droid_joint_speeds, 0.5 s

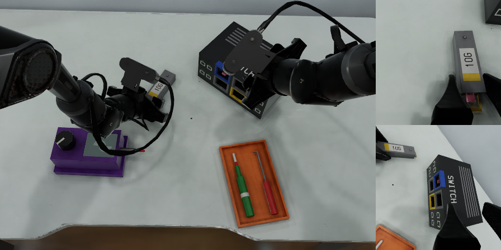R joints 24 115 -49 23 -17 -55, 419 -142 166, 68 18 -71, 63 -64 45, 47. L joints -25 150 -69 4 -34 1, 446 76 15, 61 -36 -71, -50 -86 0, 43. Camera 1 0 707, 48 -1 -88, 0 -100 1

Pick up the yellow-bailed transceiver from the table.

[0.00, 0.00, 0.00, 0.00, 0.00, 0.00, 0.52, 0.00, 0.00, 0.00, 0.01, 0.01, 0.00, 0.59]
